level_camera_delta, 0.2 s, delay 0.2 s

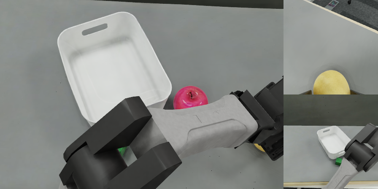R 274 674 289, 57 75 32, 49 0 -87, 74. Camera 717, 0 86 50, 100 0 0

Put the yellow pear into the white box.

R508501504501500497500
